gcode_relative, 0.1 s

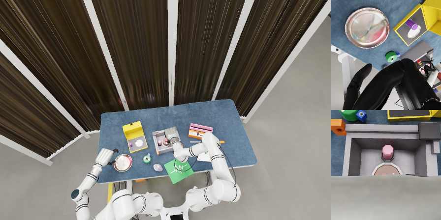R 444 0 73, -9 47 -88, 98 18 -1, 29, tips -18 96 109, -35 121 135, -30 86 77, -42 86 60, -61 80 54. L 321 358 155, 12 -56 -82, 83 -40 39, 52, tips 13 87 122, 34 130 144, 31 83 84, 45 84 68, 61 80 58. Camera -95 34 1296, 55 -3 -83, -10 -99 -3

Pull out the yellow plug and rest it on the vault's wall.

T1 G91 G1 X1.1 Y-5.9 Z2.7 A-1.5 B-0.5 C0.1 S36.5
T2 G91 G1 X0.0 Y0.0 Z0.0 A0.0 B0.0 C0.0 S50.3
